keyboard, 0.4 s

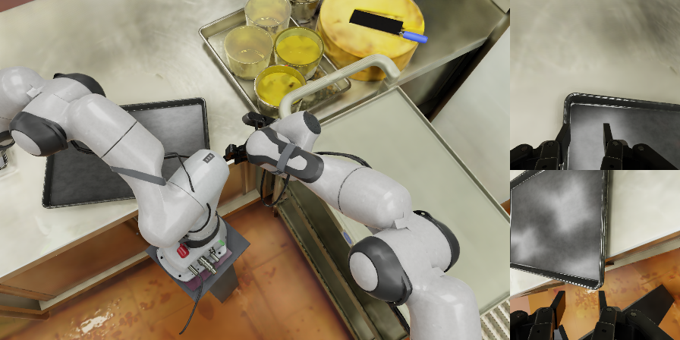R -76 1105 534, -64 77 7, 77 63 13, 40. L -778 1116 708, 26 77 59, 92 -38 9, 39. Camera 1284, 0 91 41, 100 0 0

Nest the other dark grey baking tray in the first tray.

R> a1 f2 w1 x1
